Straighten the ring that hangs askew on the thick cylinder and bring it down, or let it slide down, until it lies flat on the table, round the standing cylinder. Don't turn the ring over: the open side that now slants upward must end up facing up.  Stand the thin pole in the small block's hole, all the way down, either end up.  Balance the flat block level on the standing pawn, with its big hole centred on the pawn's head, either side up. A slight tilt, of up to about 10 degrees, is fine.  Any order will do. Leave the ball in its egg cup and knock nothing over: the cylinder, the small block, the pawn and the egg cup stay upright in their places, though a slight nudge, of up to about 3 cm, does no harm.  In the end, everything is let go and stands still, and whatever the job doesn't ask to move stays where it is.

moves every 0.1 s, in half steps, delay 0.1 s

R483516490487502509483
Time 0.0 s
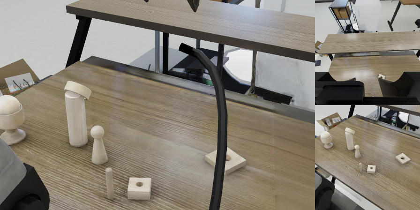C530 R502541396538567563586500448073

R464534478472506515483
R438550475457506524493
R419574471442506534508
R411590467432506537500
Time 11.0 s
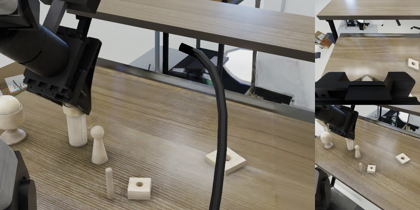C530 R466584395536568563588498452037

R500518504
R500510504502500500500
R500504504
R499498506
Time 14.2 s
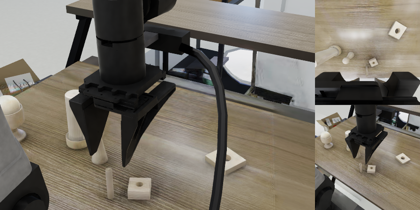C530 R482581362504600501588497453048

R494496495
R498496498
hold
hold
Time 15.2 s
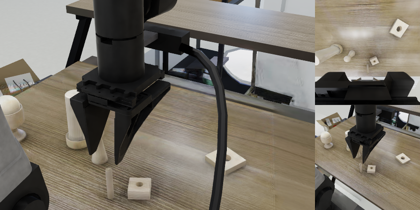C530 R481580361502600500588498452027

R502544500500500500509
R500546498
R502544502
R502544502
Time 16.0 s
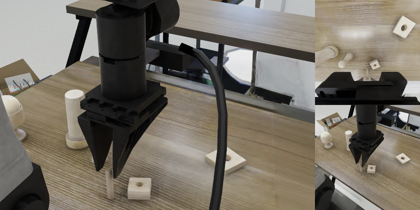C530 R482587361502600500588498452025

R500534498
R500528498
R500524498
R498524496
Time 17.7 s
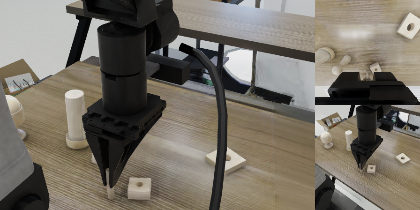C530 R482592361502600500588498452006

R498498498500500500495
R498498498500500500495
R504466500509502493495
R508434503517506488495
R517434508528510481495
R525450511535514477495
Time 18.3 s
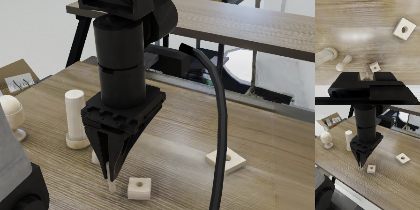C530 R483588362506600507588498452006

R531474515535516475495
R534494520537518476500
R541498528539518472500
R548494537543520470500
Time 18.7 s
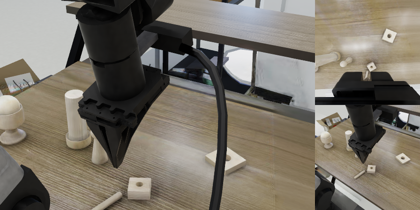C530 R485584362517596523585498447000

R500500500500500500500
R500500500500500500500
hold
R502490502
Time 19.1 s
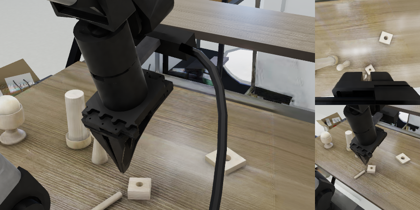C530 R487586362521594528583498444000

R500490502
R489492491491502507525
R480492478478506516525
R473490471465510529521
R469484473456512536500
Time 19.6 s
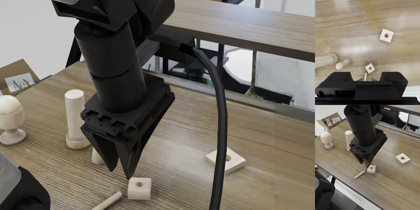C530 R486587361517596523583498444026

R470480477454516537500
R468478477452516537500
R468478477452516539500
R470476479452518537500
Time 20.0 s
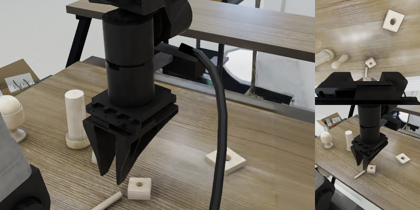C530 R483586358500600499580499440026

R476478483460516532500
R481480488465516527500
R487484493476512520500
R494486501483510512500
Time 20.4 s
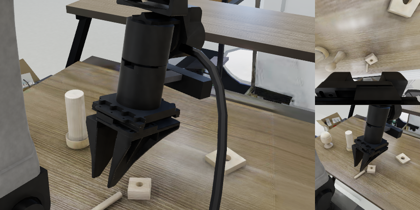C530 R481586357485597480577499437026

R498486504491508507500
R499486506494506503500
R499486506496506502500
R499486506496506502500
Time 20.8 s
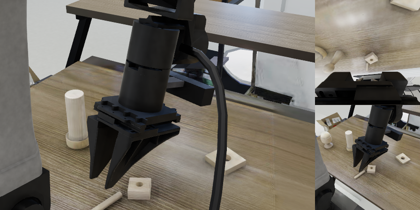C530 R480586356481595477577499436026

R499488508496506502500
R501488508498506500500
R499490506
R498494502
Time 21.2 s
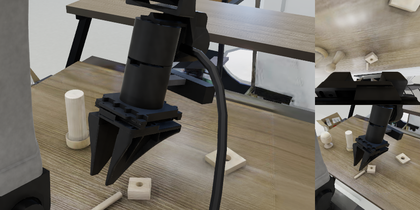C530 R480585357481595476576499435026

R498496500
hold
hold
hold
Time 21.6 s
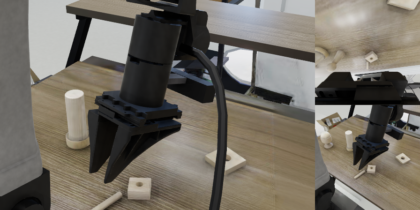C530 R480584357480595476575499434026

hold
R500520500500500500500
R500536500
R500548498498500502500
R500544500
R502544500
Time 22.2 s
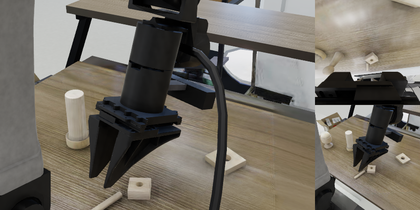C530 R480587356479594474575498434026

R504542502
R502542502
R502540500
R502538500
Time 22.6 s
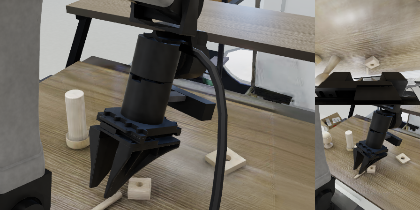C530 R480591356478594473575498434026

R502538500
R502538500
R502534500
R502528500
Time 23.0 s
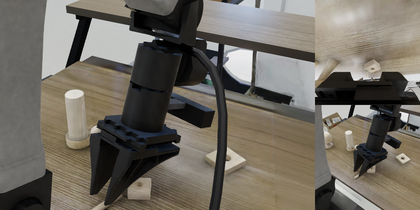C530 R480594356478594473575498434026

R502522500
R502520500
R500518498
R500514498
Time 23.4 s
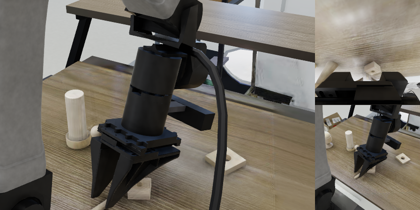C530 R480595356479594474575498434026

R502510500
R502506502
hold
hold
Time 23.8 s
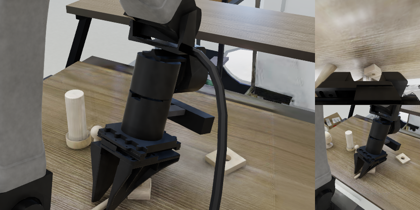C530 R480597357480595475575499434026

hold
hold
hold
R500498498498500502475
R500498498498500502475
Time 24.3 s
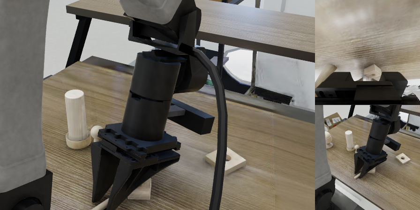C530 R480597357480595475575499434019

R500498498498500502489
R500498498500498500495
R500498498498498500495
R500498498498498500495
R500452498502500498495
R502404498505500494495
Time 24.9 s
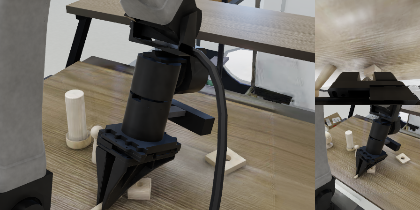C530 R480597356479595475575499433006

R522390502512502485495
R541392508519504476495
R558428500521506468495
R569454493522506464495
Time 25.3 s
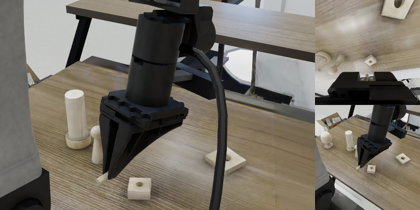C530 R483584359485598484572500431006

R581470494522506458495
R592476504527504453495
R599482510532502447495
R603486513534502445495
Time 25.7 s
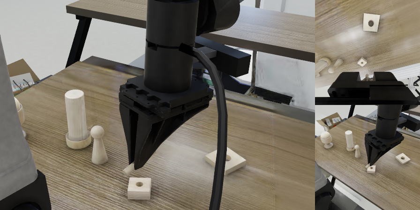C530 R493580357499600495567497426006

R605488513532504445495
R607486515532504445495
R609484517534504443495
R609480517534504441495
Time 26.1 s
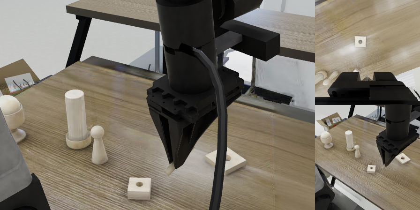C530 R505580358520598509562495422006

R611476518534504441495
R611474520534504441495
R610472522536504439495
R610470524536504439495
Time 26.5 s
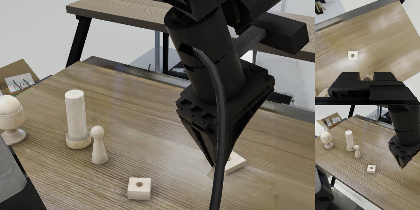C530 R518581357541589520557492418006

R598466526538504440495
R588464527540504440495
R572472526541504438495
R564478523541504438495
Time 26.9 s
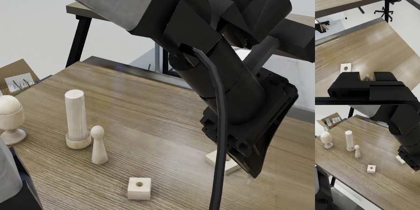C530 R529583357560574529551493414006

R550484521541504438495
R542482520543506436495
R538464524536506447495
R538460524531504455495
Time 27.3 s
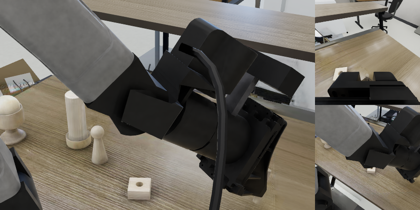C530 R531591357574557536547494412006

R540454524528504459495
R528470517524504466495
R517482512519504474495
R517480510516504478495
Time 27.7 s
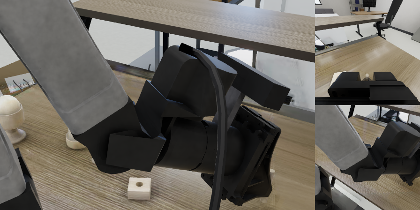C530 R533592358581544539545496411006

R519476510514502479495
R517478510512502483495
R513482507511502487495
R509482507509502489495
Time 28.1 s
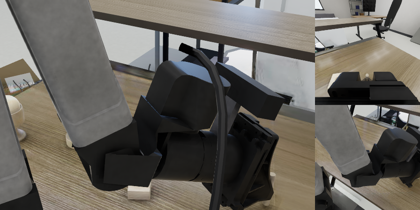C530 R534593359583539540545496411006

R508482505509502491495
R506480505507502493495
R506482505507502493495
R504486502507502495495
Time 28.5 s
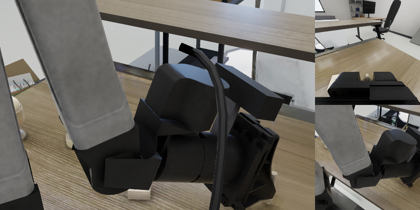C530 R535593359584537541545497411006

R504484502507502495495
R502488502504502496495
R502492502
R502492500
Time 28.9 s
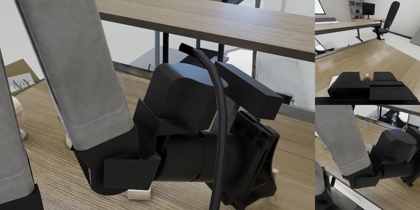C530 R535592360584535541544498410006

R500492500
R500494500
R500494500
hold
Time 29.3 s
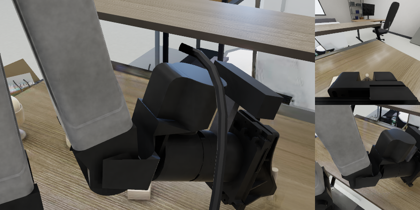C530 R535591360585534541544498410006

hold
hold
hold
hold
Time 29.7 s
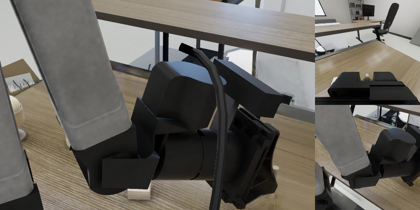C530 R535591360585534541544498410006

hold
R500506500
R500510500
R500514500500500498495
R500518498
R498522498
R502514500
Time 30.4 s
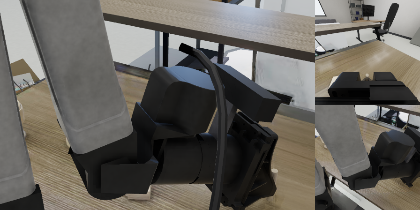C530 R535592360585533541544498410006

R504506500
R504506500
R502506500
R500510500
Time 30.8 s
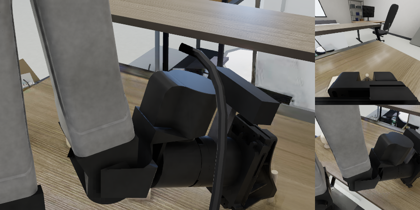C530 R535592360585532541544498410006

R498510500
R498512498
R498510498
R500506498
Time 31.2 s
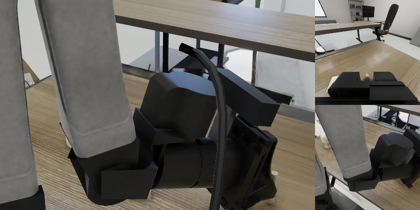C530 R535593360585532541544498410006

hold
hold
R500502500500500500529
R500502500500500500529
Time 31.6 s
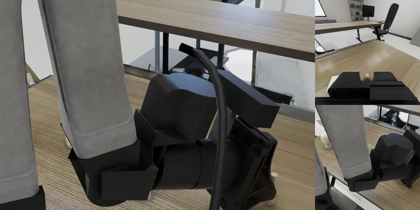C530 R535593360585532541544498410008

R498502500500500500525
hold
hold
hold
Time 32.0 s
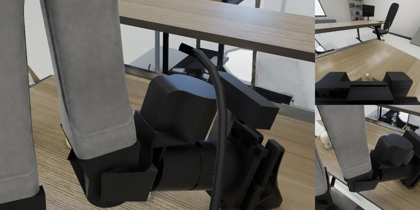C530 R535594360585533541544498410035

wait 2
R466518482488500523500
R429536465477500546500
R426514462472500553500
R431502465470500559500
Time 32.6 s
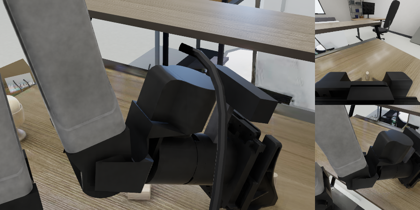C530 R532591358584537540544498410034

R452498475467500563500
R466492482468500561500
R466496482467500563500
R462496480467500563500
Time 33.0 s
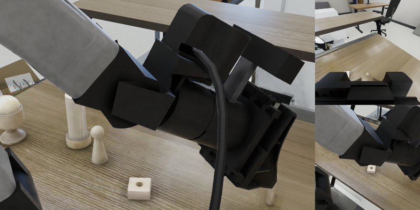C530 R532583358575555536544498410034

R460496480467500565500
R460492478467500565500
R462490480467500563500
R462488480468498561500
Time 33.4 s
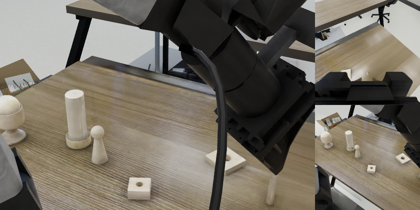C530 R533579358559576528545498411034

R464492482470498559500
R464494480470498559500
R466500482470500559500
R468502483470498559500
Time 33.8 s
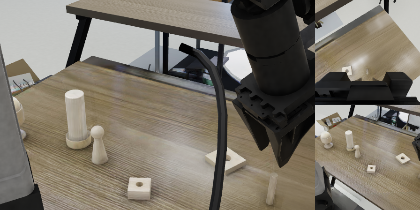C530 R534577359539590518545499411034

R471504485470498557500
R473502485470498555500
R479500488475498548500
R483498490480498540500
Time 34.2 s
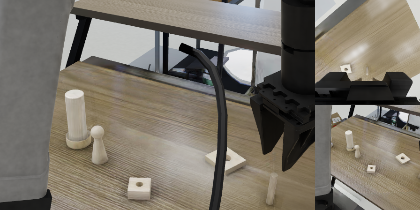C530 R536580360516598507545499411034

R487494493485498529500
R492492495490498519500
R488488495493498513500
R489486493495498510500
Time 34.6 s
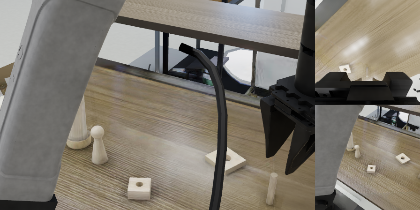C530 R537581360505600501546499411034

R489486493495498508500
R488488495495498508500
R490488495495498506500
R492488495497498506500
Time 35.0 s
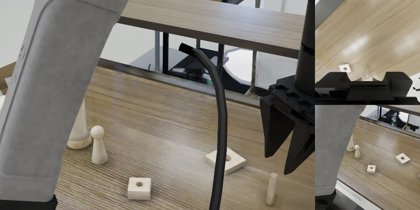C530 R536581360504600501546499411034

R492490495
R492494497
R494498497
hold
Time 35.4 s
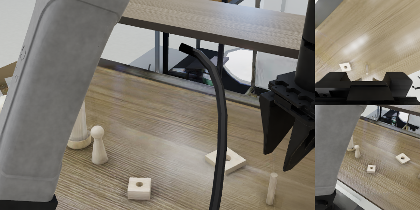C530 R536580360502600500546499411034

hold
hold
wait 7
R502518502500500498491
R502534502500500498491
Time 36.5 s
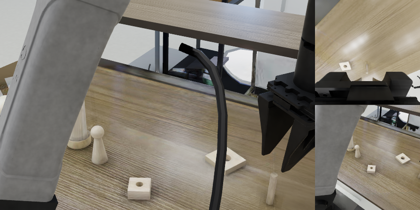C530 R535580359501600499546499411031

R502546502
R500544502
R500544500
R502538502
